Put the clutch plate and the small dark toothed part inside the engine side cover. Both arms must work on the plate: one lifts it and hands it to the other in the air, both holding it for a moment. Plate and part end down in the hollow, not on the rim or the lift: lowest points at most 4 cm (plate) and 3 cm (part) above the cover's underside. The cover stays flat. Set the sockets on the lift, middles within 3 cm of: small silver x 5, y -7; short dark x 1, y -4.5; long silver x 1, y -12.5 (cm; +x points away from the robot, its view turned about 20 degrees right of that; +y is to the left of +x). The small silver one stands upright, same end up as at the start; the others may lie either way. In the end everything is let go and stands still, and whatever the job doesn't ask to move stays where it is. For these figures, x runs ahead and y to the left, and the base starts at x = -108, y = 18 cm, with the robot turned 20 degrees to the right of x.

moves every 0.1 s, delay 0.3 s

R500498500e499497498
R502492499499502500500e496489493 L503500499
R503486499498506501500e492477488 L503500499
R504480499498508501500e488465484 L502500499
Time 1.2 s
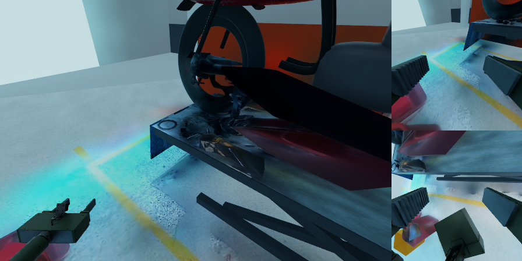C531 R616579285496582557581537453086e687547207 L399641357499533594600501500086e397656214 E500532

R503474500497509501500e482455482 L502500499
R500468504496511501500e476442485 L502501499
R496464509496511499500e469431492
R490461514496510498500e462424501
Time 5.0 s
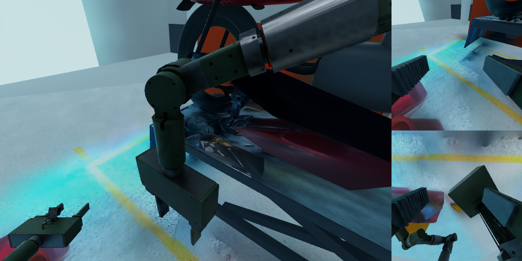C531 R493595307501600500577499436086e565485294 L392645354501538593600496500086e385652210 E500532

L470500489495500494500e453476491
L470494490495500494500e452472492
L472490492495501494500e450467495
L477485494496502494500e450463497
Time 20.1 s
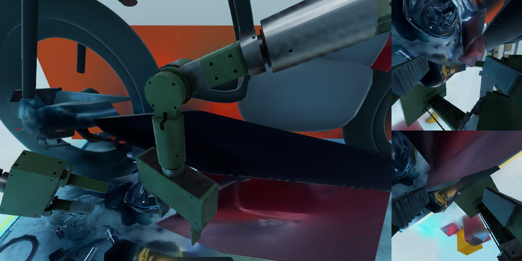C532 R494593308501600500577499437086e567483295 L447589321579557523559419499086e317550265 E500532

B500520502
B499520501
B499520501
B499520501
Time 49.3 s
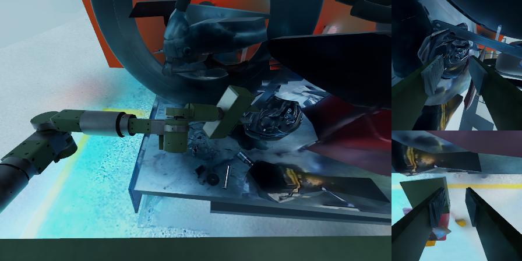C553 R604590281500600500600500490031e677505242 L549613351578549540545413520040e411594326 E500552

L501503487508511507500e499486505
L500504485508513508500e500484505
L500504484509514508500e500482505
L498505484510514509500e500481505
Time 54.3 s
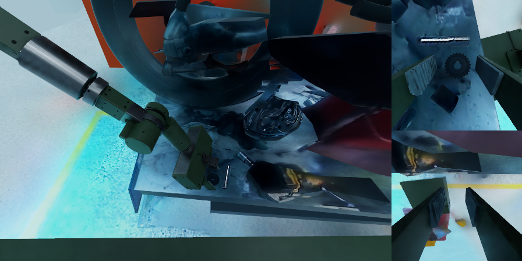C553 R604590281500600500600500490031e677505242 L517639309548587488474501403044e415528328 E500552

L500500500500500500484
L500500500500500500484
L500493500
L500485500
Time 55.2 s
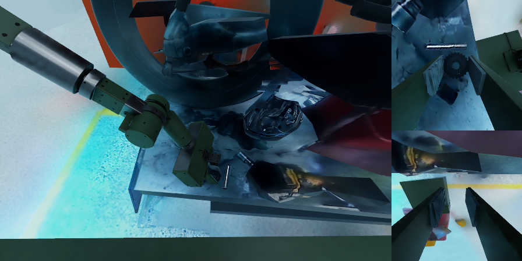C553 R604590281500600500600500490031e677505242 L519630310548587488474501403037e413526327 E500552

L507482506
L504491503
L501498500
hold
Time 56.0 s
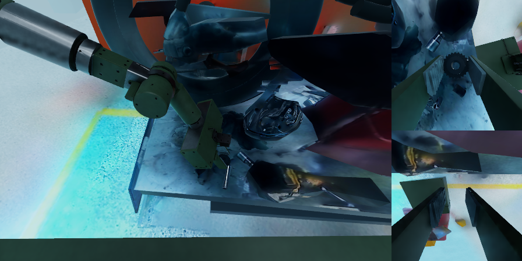C553 R604590281500600500600500490031e677505242 L523619314548587488474501403037e411525326 E500552

L503501504500498500490e500506502
L506503508501496500490e502508503
L509504512501495499490e503512504
L511505514502493499490e504515505
L514506517502491498490e505518505
L516505519502490497490e505520506
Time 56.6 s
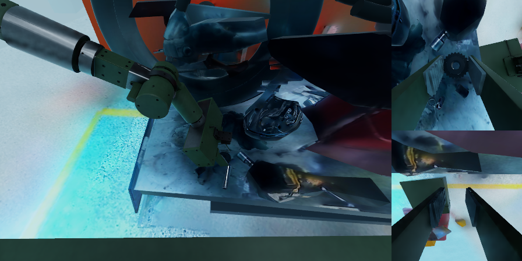C553 R604590281500600500600500490031e677505242 L525620317549587492480502402037e412528327 E500552

L518504520502488497490e506523506
L520503521502488496490e507525505
L522501522503487494490e507525505
L522499522502486493490e507526504
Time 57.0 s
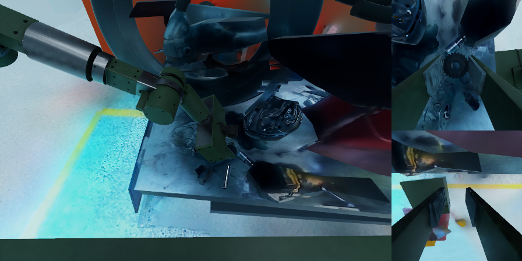C553 R604590281500600500600500490031e677505242 L532622326553585503497505400037e414535330 E500552

L522498521501487492490e506526503
L522496520501487491490e506526503
L521495519501487490490e506525502
L520493517500488490490e506524501
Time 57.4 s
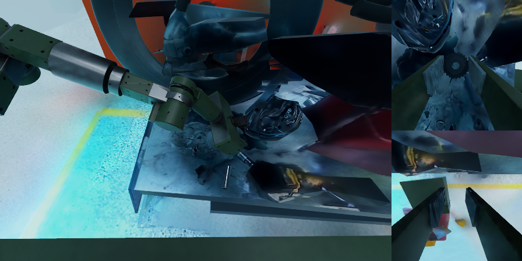C553 R604590281500600500600500490031e677505242 L541621336559579517519507402037e417546331 E500552

L518492515500489490490e506522500
L516493514500490491490e505520500
L513493511500492492490e505517499
L510494508499493493490e503514499
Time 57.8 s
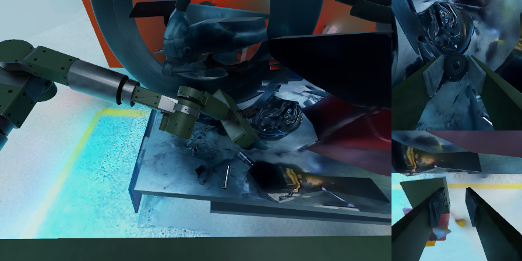C553 R604590281500600500600500490031e677505242 L550618343566569529538503408037e419555332 E500552

L507496506500495495490e503511499
L504497504500497497490e501506500
L501499502e500503500
hold
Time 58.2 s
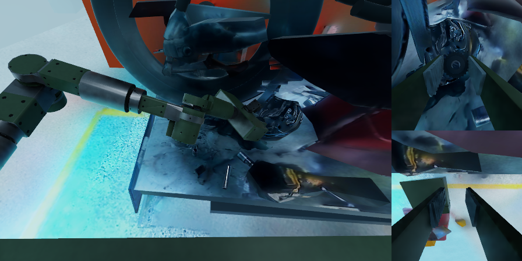C553 R604590281500600500600500490031e677505242 L554615347570562536548498412037e421561332 E500552

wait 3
L504502504501498499490
L508504508501497497490
L510506509501497497490
L509506509501497497490
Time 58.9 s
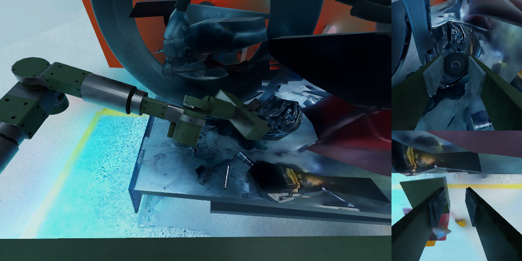C553 R604590281500600500600500490031e677505242 L555615349570560538550497413037e422564331 E500552

L506504504
L505505504
L507507507500499500490
L508508508
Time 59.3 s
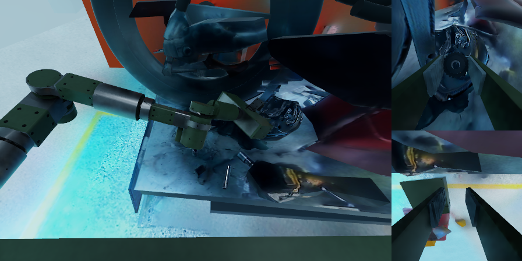C553 R604590281500600500600500490031e677505242 L559617352571557542553496415037e424569331 E500552

L509509507500498500490
L508507506
L507509504499499501490
L506511505498498502490
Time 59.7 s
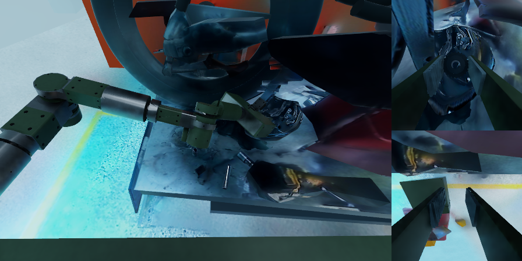C553 R604590281500600500600500490031e677505242 L562620355570557543555496416037e428571330 E500552

L506511505498497503490
L507510505498497503490
L506508503
L504509503498497503490
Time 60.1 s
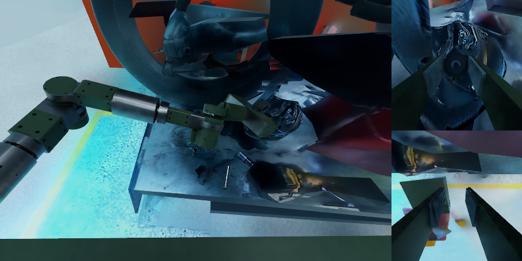C553 R604590281500600500600500490031e677505242 L565624358567560544557496418037e432572329 E500552

L504511504497495505490
L506510503497496505490
L506511503496495505490
L505512503495493506490
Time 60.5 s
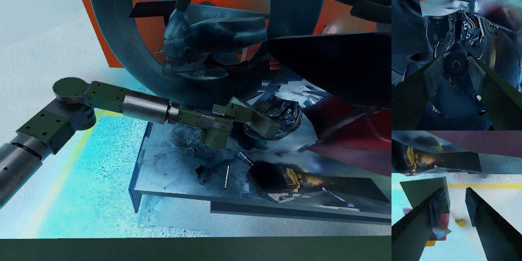C553 R604590281500600500600500490031e677505242 L567629359562565545562496421037e439571327 E500552

L503507502497495503490
L503504500498496502490
L503507501497495504490
L503506501498496503490
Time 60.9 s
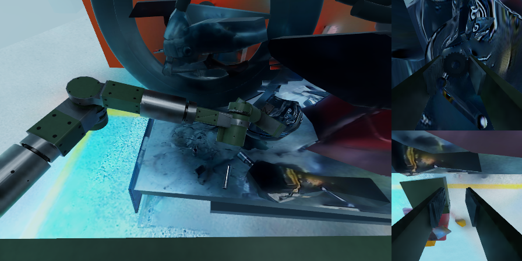C553 R604590281500600500600500490031e677505242 L569633360554571545568496427037e448569324 E500552

L502504500498498502490
L501501500499499501514
L500500500500499500511
hold
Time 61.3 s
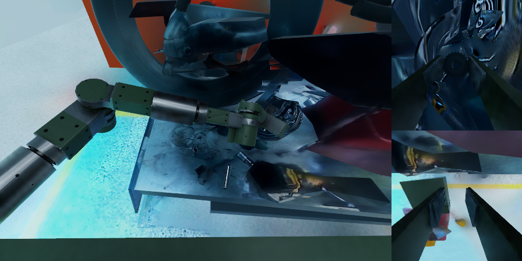C553 R604590281500600500600500490031e677505242 L570635361548575546572496431037e452569322 E500552

hold
hold
hold
L499497499501502499500
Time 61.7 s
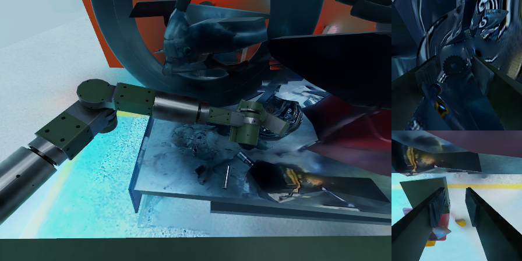C553 R604590281500600500600500490031e677505242 L570635361547575546573496432048e452569322 E500552

L498495498502504497500
L497492498504506496500e480508508
L496490498505508495500e477509509
L495490497505508494500
L493488497505507494500
L492485495504506494500
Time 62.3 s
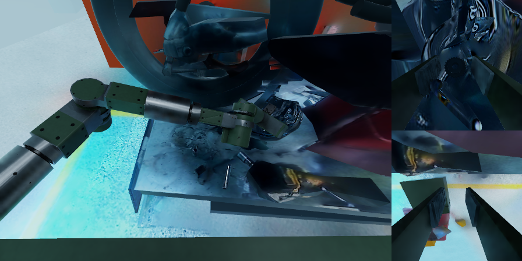C553 R604590281500600500600500490031e677505242 L569632360556569546566497425048e446570325 E500552

L491482494504506493500
L490483494503504494500
L490485494502503496500
L495492496502502498500
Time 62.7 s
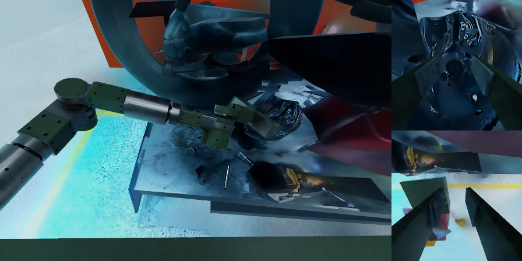C553 R604590281500600500600500490031e677505242 L566625357567560544557497418048e435572328 E500552

L498498500
hold
hold
hold
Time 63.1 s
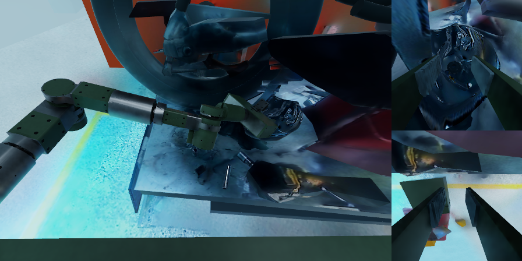C553 R604590281500600500600500490031e677505242 L564621356570556543554496416048e428572330 E500552

L492493492499502501500e493490503
L475481476498506504500e477471508
L472479474498507505500e475468507
L485488490500503503500e488484503
L496497499
hold
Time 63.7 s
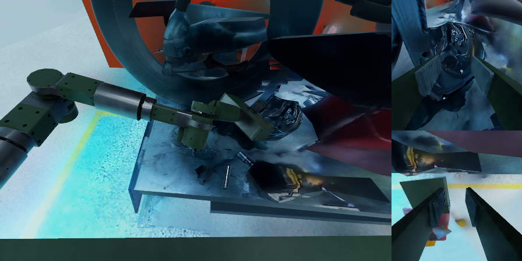C553 R604590281500600500600500490031e677505242 L556615348571560537548497413048e424567331 E500552

hold
hold
L497501500498499500500e499499500
L488506500495496503500e497495501
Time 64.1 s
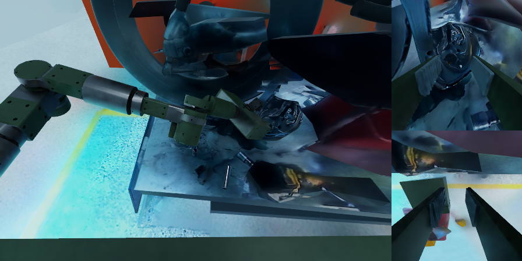C553 R604590281500600500600500490031e677505242 L555614348570561537548497412048e421563332 E500552

L476511499492492507500e495489501
L464514497490489510500e492484501
L454517494488488513500e490480501
L446517490487487515500e488478501
L442515484487486516500e488477500
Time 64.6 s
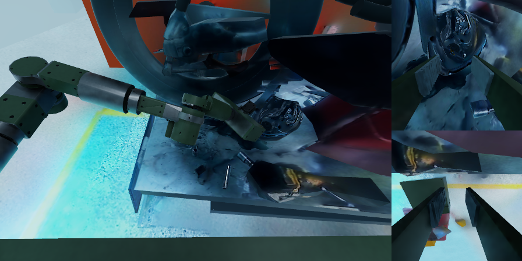C553 R604590281500600500600500490031e677505242 L545620346560572536558493419048e419560332 E500552

L440513480488487516500e488477499
L442509479489489516500e489478499
L449505481490491514500e491482498
L461503483493493511500e493486499
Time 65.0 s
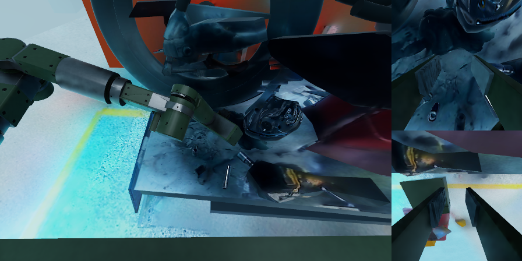C553 R604590281500600500600500490031e677505242 L520627339534590529575493434048e415551332 E500552

L477500490497496507500e496492499
L492499497e498497500
hold
hold
